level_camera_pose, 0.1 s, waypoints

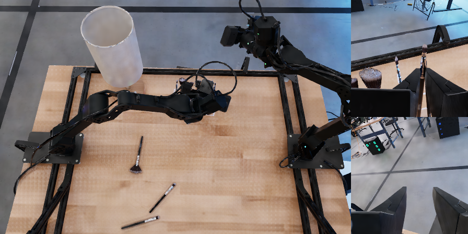R 206 724 682, -44 32 84, 87 38 31, 25. L 140 880 533, 38 45 81, 92 -6 -40, 5. Camera 1025, 1 91 42, 100 -1 0
R551681420456532584587538531025 L535720383538545581592494460005

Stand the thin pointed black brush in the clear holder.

R552681420456532584587538531025 L535723382538544581592494461000
